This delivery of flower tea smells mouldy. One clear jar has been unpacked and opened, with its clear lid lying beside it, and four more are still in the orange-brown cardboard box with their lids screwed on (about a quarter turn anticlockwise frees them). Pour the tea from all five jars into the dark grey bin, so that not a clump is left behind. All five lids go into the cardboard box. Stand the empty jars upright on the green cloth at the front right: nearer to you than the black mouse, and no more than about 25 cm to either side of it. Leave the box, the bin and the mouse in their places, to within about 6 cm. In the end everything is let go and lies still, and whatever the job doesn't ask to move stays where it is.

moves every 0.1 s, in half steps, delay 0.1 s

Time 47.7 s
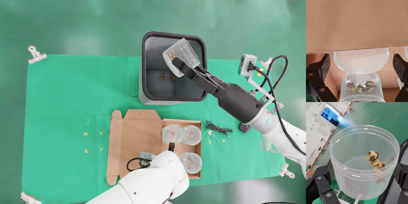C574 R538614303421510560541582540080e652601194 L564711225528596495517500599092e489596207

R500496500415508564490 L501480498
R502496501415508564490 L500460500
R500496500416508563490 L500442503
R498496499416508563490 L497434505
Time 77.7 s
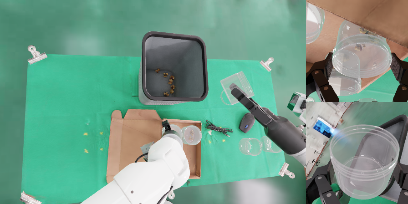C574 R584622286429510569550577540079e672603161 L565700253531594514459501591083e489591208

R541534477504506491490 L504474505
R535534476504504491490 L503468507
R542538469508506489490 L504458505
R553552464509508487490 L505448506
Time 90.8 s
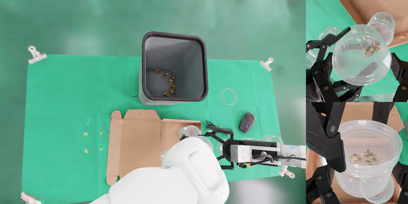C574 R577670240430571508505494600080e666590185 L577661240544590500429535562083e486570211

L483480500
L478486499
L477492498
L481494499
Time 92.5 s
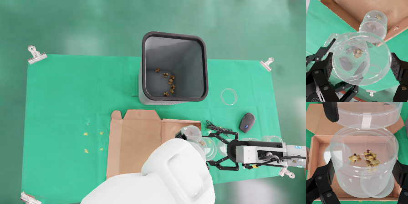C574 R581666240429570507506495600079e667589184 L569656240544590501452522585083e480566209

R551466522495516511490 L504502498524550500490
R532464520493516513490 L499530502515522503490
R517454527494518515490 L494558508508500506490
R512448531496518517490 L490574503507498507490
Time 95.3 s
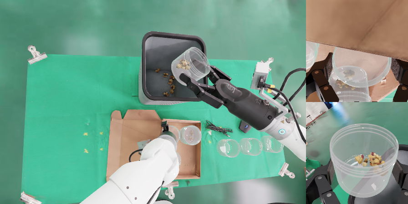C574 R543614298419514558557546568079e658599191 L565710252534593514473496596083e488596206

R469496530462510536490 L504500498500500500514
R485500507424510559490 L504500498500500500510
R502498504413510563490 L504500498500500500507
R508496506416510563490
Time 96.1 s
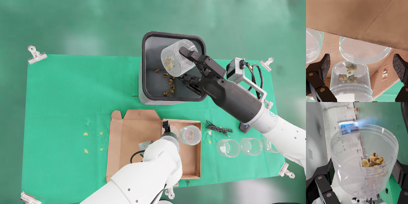C574 R538613303419510558495597477079e653597196 L565706251534593513473496596092e488593207

R505500503421510559490 L508428506502500497500
R503496502430508553490 L518424506502498494500
R503498502446506540490 L515440506
R503496502478502516490 L535464506501496491506
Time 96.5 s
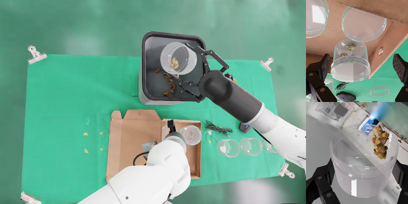C574 R538613303419509558458560432079e654595196 L567692251536592514472496596092e485587208

R505498503 L555480502502494487506
R505498503 L563486498502496484500
L540492496501500491500
L531496495500498493500
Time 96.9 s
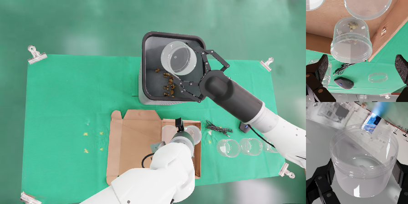C574 R538613304419509558455554429079e654595197 L576688252542589516468498595097e485587208

L534496497500498493500
L535496496499498492500
L531496498500498493500
L523496499
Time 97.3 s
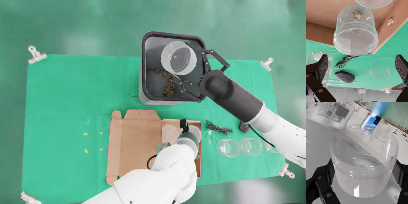C574 R538613304419509558455554429079e654594197 L581687252546587517466499594097e486589208

L522498496501500496500
L522496496e504514498
L520498497499498494500
L521498495
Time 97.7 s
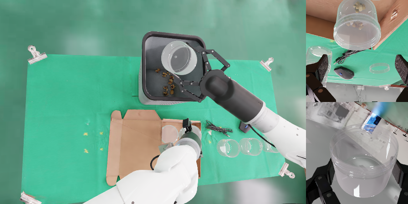C574 R539613304419509558455554429079e654594197 L585687252548586518465500594097e487590208

L513500495
L508498499
L506498499
L504498501
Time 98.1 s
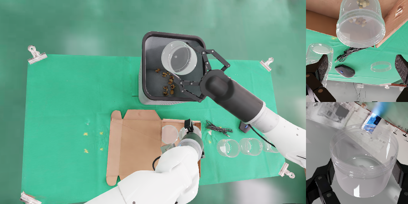C574 R539613304419509558455554429079e654594197 L587687252549585518465500594097e487591208

L504498501
hold
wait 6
R500500500538496471490 L500530500
R500500500575492443490 L498558499
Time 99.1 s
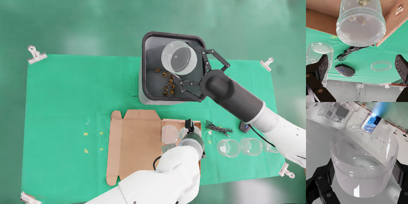C574 R539613304419509558458560432079e654595196 L587687252550585518465500594097e488592208

R498502499587490434490 L497564493
R495504497587490434490 L499552492
R495502497588490435490 L502540497
R495504497588490435490 L501542496
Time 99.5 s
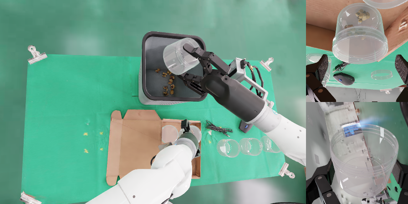C574 R539612304420510559501599484079e654597195 L587697252550585518465500594097e489598206

R524510487554496460490 L501528496
R551510477519500484490 L499512494
R574516479509504491490
R551510487506504495490
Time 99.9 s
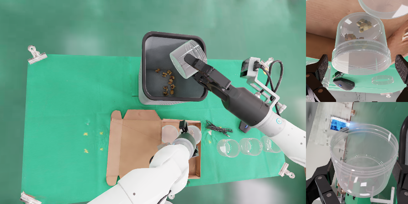C574 R545613301421510561526595518079e657600191 L587701252550585518465501594097e490600205

R547514482506502495490 L500500500501500498469
R556510476509502491490 L500500500501500498469
R574516479509506491490 L497504498500500500477
R549512483506504495490 L494504498499500502484
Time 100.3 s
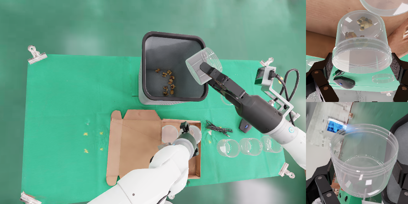C574 R556615298423510563531592523079e663601183 L588701252550584519465500594083e489601205

R547516482505502493490 L496504499499500502484
R555514475509502491490 L496504499500500500484
R571516477509506491490 L496504499
R546516481503504495490 L494504498
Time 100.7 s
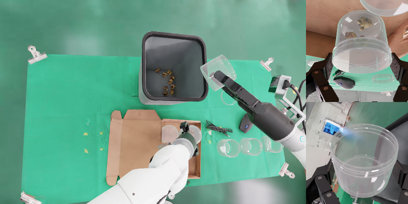C574 R567617294425510566536589527079e667602175 L588701252551584518465500594083e490601205

R544518480505502493490 L494504498
R555518475510504493490 L496504499
R569528476509506491490 L496504499
R546526481503504495490 L496504499
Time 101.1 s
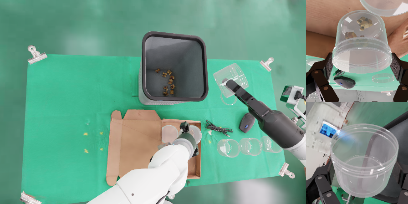C574 R578619290428510568542585532079e671602167 L588701252551584519465500594083e489601205

R544522480505504493490 L496492499
R553522474507506490490 L496480499
R564532469507508490490 L497470500
R541524477503504495490 L499476504
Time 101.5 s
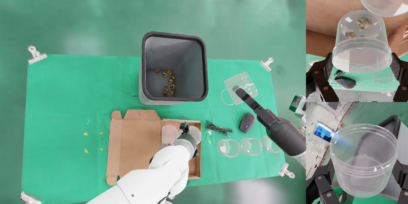C574 R589623286431510572548581535079e673603159 L587699251550585518465501594083e489599205

R539528476502506494490 L499470504
R551526473507508490490 L499460502
R562538465505508489490 L501448506
R540530475502506494490 L501464506
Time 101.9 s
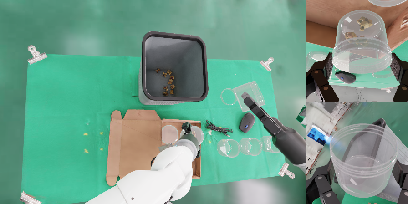C574 R598628281435511575554576536079e674604151 L587693251550585518465501594083e488596206

R537528475503506492490 L498456506
R547530469507508490490 L499440502
R556540464505510489490 L501422506e495444514
R536532474502506494490 L500446507e497458510
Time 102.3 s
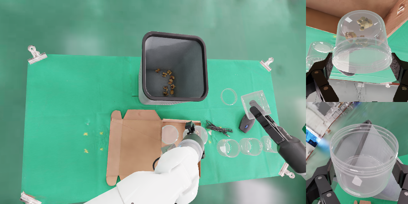C574 R608633276440511579561570537079e675604142 L587684251550585518465501594083e487591208

R534530473502506494490 L497476508
R546530467505510489490 L496498502
R555542461504512488490
R533530472500508493490
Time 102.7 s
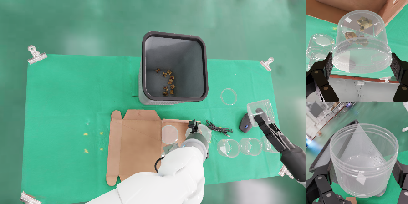C574 R617638270445513583568564535079e674605134 L587679252550584518465500594083e486586209

R534528473500508493490
R544530465504510488490
R552542458504512488490
R534532470500508493490
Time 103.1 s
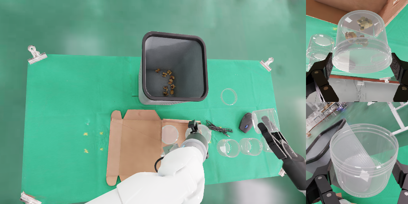C574 R625644265452514586575558532079e672606126 L587679252550584518465500594083e486586209

R534532470501510491490
R543532464503512485490e473516451
R550546454500514486490
R534530470501508491490
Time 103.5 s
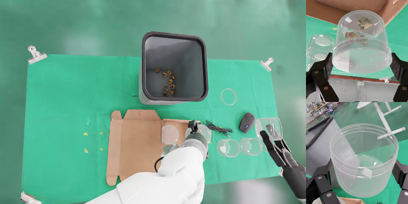C574 R634650258460516590582550528079e667609117 L587679252550584518465500594083e486586209

R532530469500510493490
R543532464500512486490
R550544454499514484490
R534530470500510490490 Le500490503
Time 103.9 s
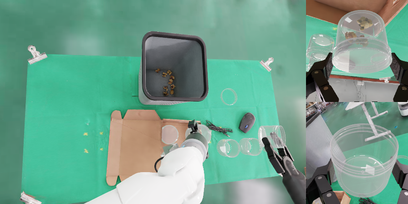C574 R642656252468518593588543522079e662611110 L587679252550584518465500594083e486586209

R532530469499510492490 Le500488503
R541534463499512487490
R550544454499516484490
R533532467498510489490
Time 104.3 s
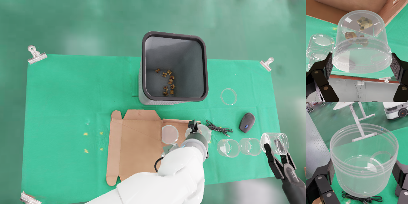C574 R650661246477520595593535515079e657612104 L587679252550584519465500594083e486585209

R533532467497510490490
R541534463498514486490
R548546453496516485490
R530532468497510490490
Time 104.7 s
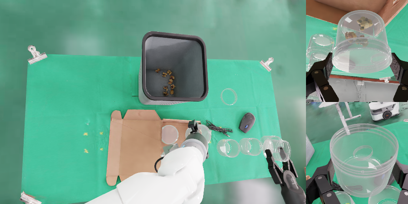C574 R657668239487523596596526507079e651614098 L587679252550584518465500594083e486585209

R532532469495512489490
R540536462496514485490
R548548453494516484490
R533534467495510489490
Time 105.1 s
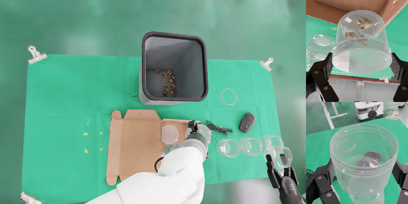C574 R665675233498526597599517498079e644616094 L587679252550584518465500594083e486585209

R528532471495510489490
R537540465493514485490
R545554458492518484490
R529534474495512489490
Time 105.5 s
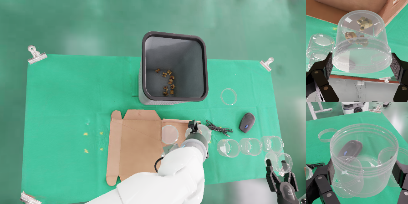C574 R672682226508529595599507489079e637619092 L587679252550584518465500594083e486585209

R517542483497508493490
R517558483497506493490
R517568483496508495490e487530528
R511544491498504496490
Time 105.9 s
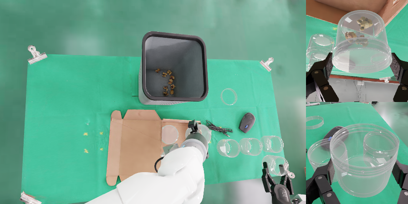C574 R677693222516531594599500483079e632624095 L587679252550584518465500594083e486585209

R502534497
R502534501
R500534503
R498526503
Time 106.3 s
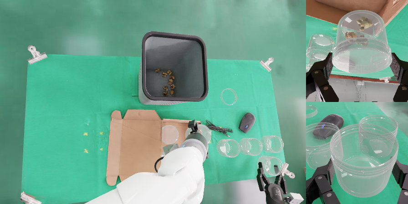C574 R678701221518532593598499482079e632628099 L587679252550584518465500594083e486585209

R498520503
R498518503
R499516502
R497514500
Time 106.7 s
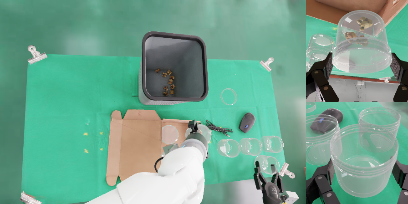C574 R678705221518532593598499482079e632630104 L587679252550584518465500594083e486585209

R497514500
R497516500
R499510502
R499502502500500500519e510496500
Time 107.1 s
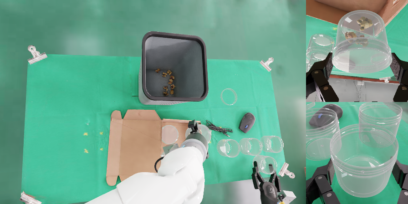C574 R678708221518532593598499482079e632632106 L587679252550584518465500594083e486585209

R499500502501500498519e508494496
R500502497500500500516
R500504497498500499506
hold
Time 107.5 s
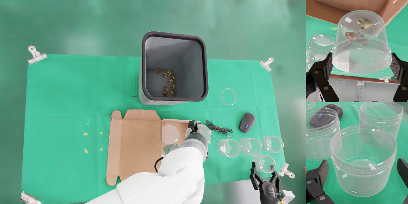C574 R678708221518531593598499482097e634632107 L587679252550584518465500594083e486585209

R500502497
R499504494
R499502494
R499504494
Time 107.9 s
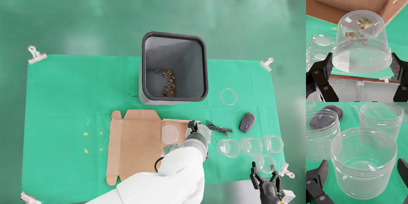C574 R678708221518531593598499482097e634631106 L587679252550584518465500594083e486584209

R500504497
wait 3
R495482477 L495496497500506500490
R491460454 L491490491503512500490
R492454435 L489488495504512498490
